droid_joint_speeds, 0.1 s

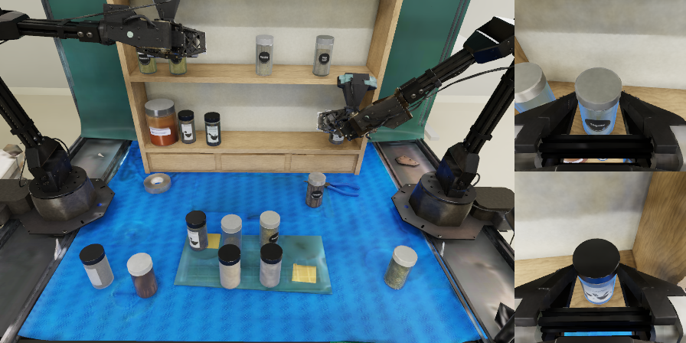R joints -8 -7 51 -73 69 130, 219 -239 164, 90 -6 -44, -7 -100 -1, 41. L joints 4 -13 17 69 90 -93, 214 197 365, 93 10 -35, 11 -99 -2, 41. Camera -621 5 603, 81 -1 -59, 0 -100 2

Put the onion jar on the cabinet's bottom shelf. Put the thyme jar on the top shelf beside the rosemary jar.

[0.00, 0.00, 0.00, 0.00, 0.00, 0.00, 0.51, 0.00, 0.00, 0.01, 0.00, 0.00, -0.01, 0.50]
